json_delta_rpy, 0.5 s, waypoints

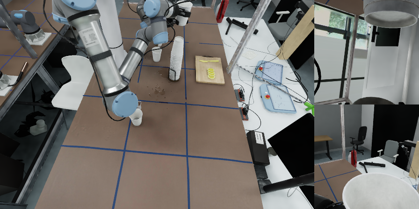R 498 -131 550, 54 75 -38, 81 -58 2, 81. L 501 -144 492, 56 -83 2, 82 55 -13, 70. Camera 409 -1123 1010, -3 57 -82, 100 7 2

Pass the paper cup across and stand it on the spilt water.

{"right": {"position": {"x": -0.6, "y": -0.3, "z": 4.9}, "rotation": {"roll": 0.1, "pitch": 0.0, "yaw": 0.0}, "grip": 0.93}, "left": {"position": {"x": 0.1, "y": 0.1, "z": 0.1}, "rotation": {"roll": 0.1, "pitch": 0.0, "yaw": 0.0}, "grip": 0.79}}
